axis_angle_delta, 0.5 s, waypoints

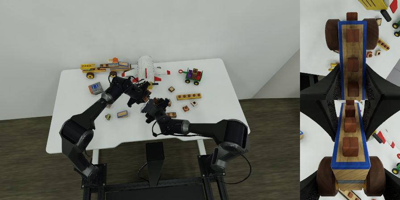R 289 -27 187, 76 15 -63, 52 -71 47, 75. L 326 16 211, 19 -44 -88, 53 -71 47, 31. Camera -145 19 1007, 50 -3 -87, -7 -100 -1

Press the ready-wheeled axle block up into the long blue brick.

right position: 0.0 1.5 2.5; rotation: 0.72 -0.54 0.43 4.7; gripper: 3.4
left position: -0.3 -0.2 -1.6; rotation: 0.75 0.60 -0.27 2.1; gripper: 0.0
